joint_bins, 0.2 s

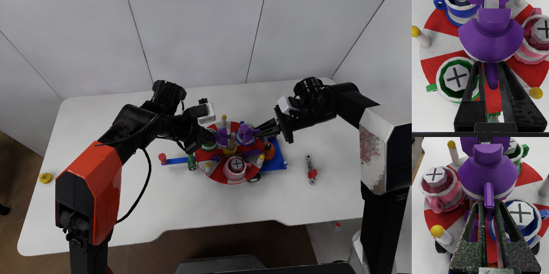R joints 7 127 -106 56 70 -78, 382 -119 167, -5 92 -38, 100 6 0, 7. L joints -27 124 -112 44 -41 46, 372 23 171, 5 -77 -63, -100 -8 1, 13. Camera 73 61 688, 51 -5 -86, -9 -100 0

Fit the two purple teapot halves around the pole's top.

128 128 128 128 128 128 0 126 130 124 129 129 126 0
